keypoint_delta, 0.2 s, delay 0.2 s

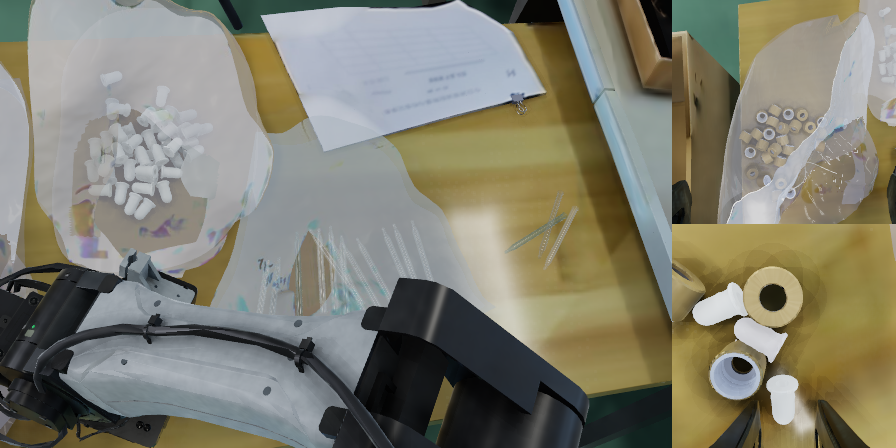R -65 687 173, 7 98 18, 94 0 -33, 27. L -319 394 242, -4 87 49, 100 0 8, 98. Camera 707, 16 88 46, 98 -18 0

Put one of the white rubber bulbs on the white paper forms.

R498502498503500500495500504
